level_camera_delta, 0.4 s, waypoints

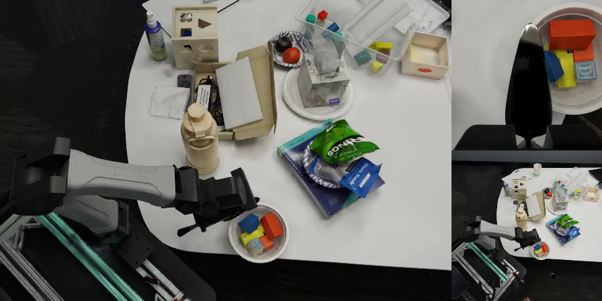R -48 892 236, 29 95 10, 33 0 -94, 5. Camera 978, 0 90 43, 100 1 0

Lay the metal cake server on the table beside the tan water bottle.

R469543547491500528495
